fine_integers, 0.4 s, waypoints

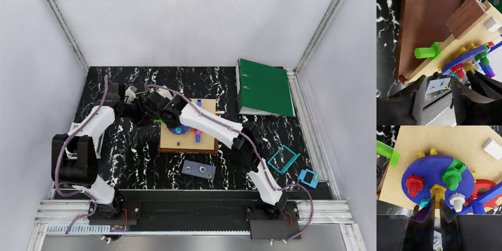R 329 63 154, 60 1 -80, 41 -86 29, 6. L 344 164 143, 40 -60 -69, 22 -67 71, 37. Camera -178 10 968, 51 1 -86, 0 -100 -1
32910,6274,15380,27458,7443,9149,630,34415,16386,14315,23248,4641,3805,3654

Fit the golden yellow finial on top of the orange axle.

32562,6621,15241,24786,12225,8183,0,34402,16395,14308,23266,4623,3782,3734
